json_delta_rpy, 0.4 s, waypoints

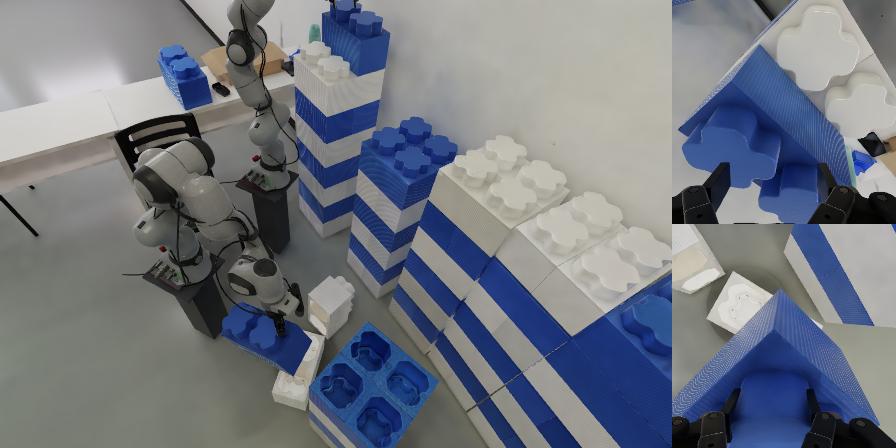R 457 -357 584, 14 -7 -99, 66 -74 15, 55. L 194 592 1329, -4 49 -87, -94 -31 -13, 74. Camera 830 -780 1866, -26 58 -77, 89 46 5

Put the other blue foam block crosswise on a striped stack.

{"right": {"position": {"x": 3.7, "y": 129.2, "z": 127.8}, "rotation": {"roll": 17.4, "pitch": -2.7, "yaw": -14.4}, "grip": 0.17}, "left": {"position": {"x": 36.8, "y": -138.0, "z": -92.0}, "rotation": {"roll": 9.2, "pitch": -8.0, "yaw": 5.9}, "grip": 0.85}}
